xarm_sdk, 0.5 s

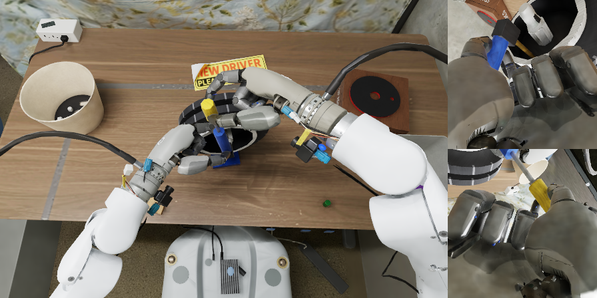R 428 28 396, -11 80 -59, -99 -12 1, 19, tips -33 -158 232, -32 -187 233, -9 -152 134, 12 -153 130, 32 -156 123. L 428 1 242, 11 -82 -56, 99 16 -3, 19, tips -51 154 226, -52 184 227, -23 155 128, -2 156 126, 18 165 120. Camera 163 4 823, 41 0 -91, 0 -100 0
right.set_servo_cartesian([428.3, 28.4, 396.4, 179.2, 54.1, -83.5])
right.set_gripper_position(166)
right.move_thumb(-33.5, -158.2, 231.9)
right.move_index(-32.0, -187.0, 232.8)
right.move_middle(-9.5, -151.8, 134.0)
right.move_ring(12.0, -153.2, 129.6)
right.move_little(32.1, -156.1, 123.2)
left.set_servo_cartesian([428.2, 1.2, 242.5, -176.8, 55.7, 101.7])
left.set_gripper_position(168)
left.move_thumb(-50.9, 154.2, 225.8)
left.move_index(-51.8, 184.3, 227.4)
left.move_middle(-23.1, 155.5, 127.6)
left.move_ring(-2.2, 156.3, 126.0)
left.move_little(18.4, 164.5, 119.5)

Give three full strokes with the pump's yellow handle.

right.set_servo_cartesian([425.9, 26.9, 376.1, 180.4, 54.2, -81.8])
right.set_gripper_position(0)
right.move_index(-31.9, -186.9, 232.8)
left.set_servo_cartesian([429.1, 2.3, 242.4, -177.0, 55.5, 101.9])
left.set_gripper_position(0)
left.move_thumb(-50.9, 154.1, 225.9)
